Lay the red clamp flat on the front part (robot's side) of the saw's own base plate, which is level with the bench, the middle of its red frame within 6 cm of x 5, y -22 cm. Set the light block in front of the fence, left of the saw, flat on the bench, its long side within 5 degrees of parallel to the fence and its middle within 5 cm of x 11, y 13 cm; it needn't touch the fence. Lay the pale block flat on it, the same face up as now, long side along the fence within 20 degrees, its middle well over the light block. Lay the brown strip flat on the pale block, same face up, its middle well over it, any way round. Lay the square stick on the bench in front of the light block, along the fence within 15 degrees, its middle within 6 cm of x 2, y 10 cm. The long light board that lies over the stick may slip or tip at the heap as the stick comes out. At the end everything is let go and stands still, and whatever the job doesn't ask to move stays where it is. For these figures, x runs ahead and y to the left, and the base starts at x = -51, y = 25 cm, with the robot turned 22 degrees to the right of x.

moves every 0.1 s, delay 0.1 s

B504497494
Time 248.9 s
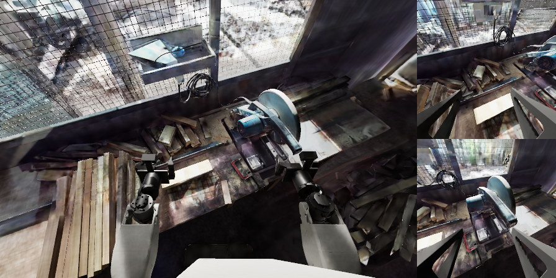C558 R579652330500535594600501500089e572645171 L452656330499536593600503500089e459645171 E500558

L498499501 B507493491
L498499502 B510490489
L499499501 B513487487
L498499501 B514486487
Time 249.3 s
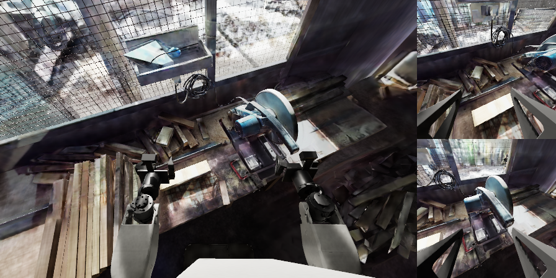C558 R579652330500535594600501500089e573645171 L452656330499536593600503500089e459645171 E500558

L498499501 B514486487
B514486487
B514486487
B514486487
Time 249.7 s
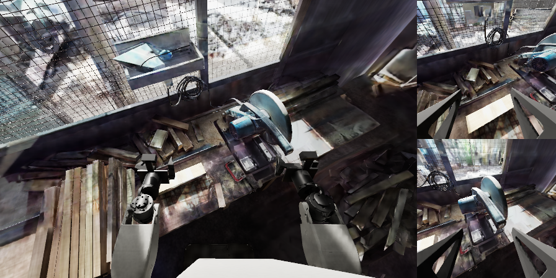C557 R579649327500535594600501500089e571643168 L452654328500536593600503499089e458642168 E500558

B514486487
B514486487
B514486487
B514486487
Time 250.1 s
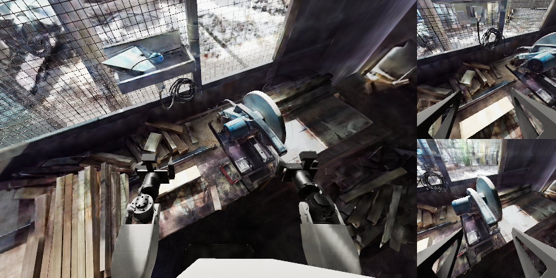C557 R577647326501535594600501499089e569641167 L450652327500536593600503499089e455640168 E500558

B514486487
B514487487
B514487487
B514487488
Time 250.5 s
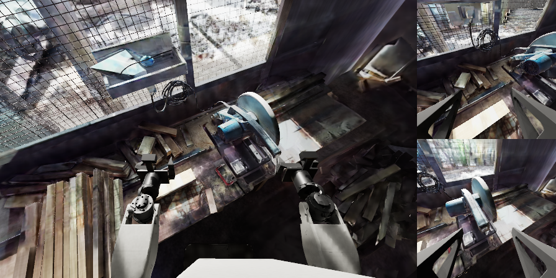C557 R576650326500535594600501499089e568644167 L449655327500536593600503499089e454643168 E500558

B514486487
B514486487
B514486487
B511490491
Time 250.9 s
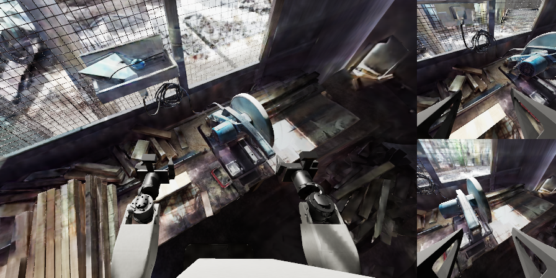C557 R575647326500535594600501500089e568640167 L448651326499536593600503500089e454640167 E500558

B508493495
B505496498
hold
hold
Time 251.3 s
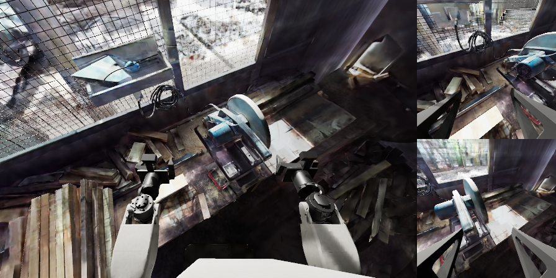C557 R577649325500535594600501500089e571643166 L450653325499536593600503500089e457642166 E500558

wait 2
L506506500498502501500
L513512500497504501500
L522520499494508503500
L528528498492511504500
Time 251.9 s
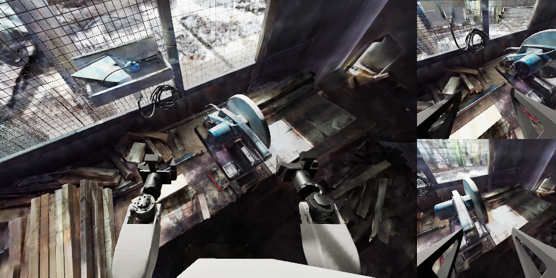C557 R577649325500535594600501500089e571643166 L454656325502538592600504496089e455642166 E500558

L532532499490513505493
L534534500490513505493
L535534501490513505492
L535534500490513505500
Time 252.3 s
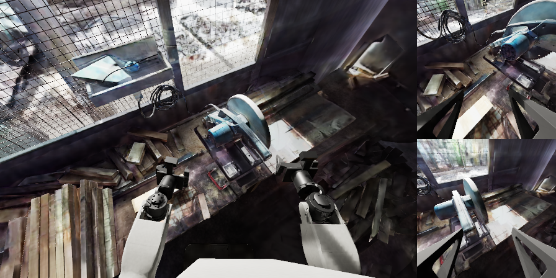C557 R577649325500535594600501500089e571643166 L468669323516551585597508477081e449643169 E500558

L534534500490514506494
L534534501490514506500
L534534502490513505494
L533533502490513505500
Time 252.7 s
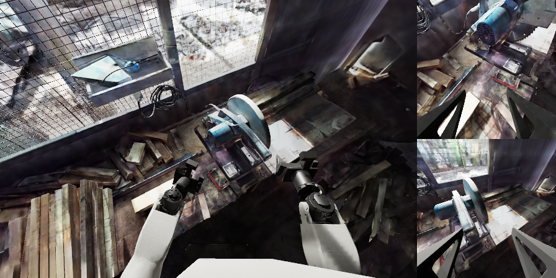C557 R577649325500535594600501500089e571643166 L484684322527564572590509457073e442645178 E500558

L534533502490513505494
L533533503491513506500
L532533504491513506494
L533533503490513505500
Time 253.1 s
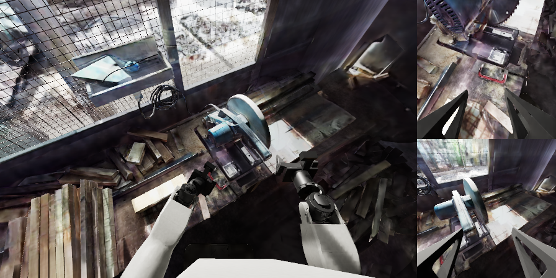C557 R577649325500535594600501500089e571643166 L500698321535576555579507440066e439648191 E500558

L532534504491513505494
L532534505491513506500
L528532504492511505495
L524528506493509504500e514503533
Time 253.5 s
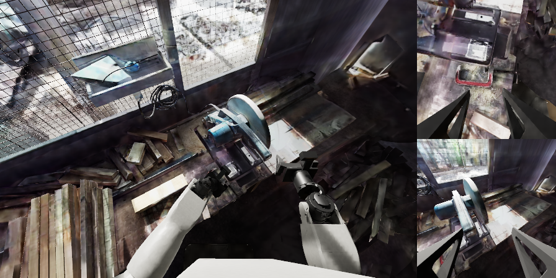C557 R577649325500535594600501500089e571643166 L515713319539585536566502425058e440649206 E500558

L517524507496506503500
L515523504497505502500
L509518501498503500500
L503513502
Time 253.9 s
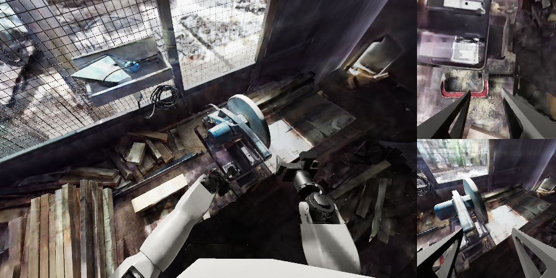C557 R577649325500535594600501500089e571643166 L521722321538588527559500419056e444650215 E500558

L499507502
L500502500e506501497
Le505501497
L503500500
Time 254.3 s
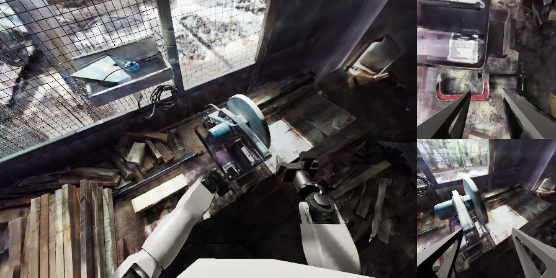C557 R577649325500535594600501500089e571643166 L519725321537589527559500419056e445650216 E500558

L504501498
L503500499
hold
hold
